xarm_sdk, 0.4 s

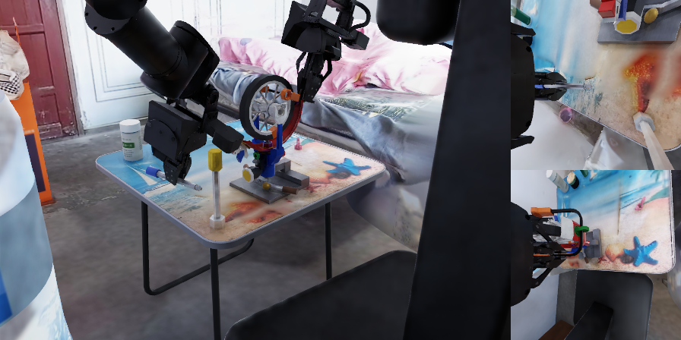R 291 -55 219, 0 36 -93, -100 3 1, 5. L 452 184 45, 28 8 -96, -26 97 1, 12. Camera -349 657 461, 69 -61 -40, -66 -75 0
right.set_servo_cartesian([291.5, -54.8, 219.4, 179.3, 21.0, -92.2])
right.set_gripper_position(38)
left.set_servo_cartesian([451.8, 184.0, 44.7, 179.6, 16.9, -165.1])
left.set_gripper_position(99)

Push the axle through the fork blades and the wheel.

right.set_servo_cartesian([291.2, -54.9, 219.2, 179.3, 21.0, -92.2])
right.set_gripper_position(0)
left.set_servo_cartesian([433.8, 178.9, 42.9, 179.7, 16.7, -161.3])
left.set_gripper_position(0)
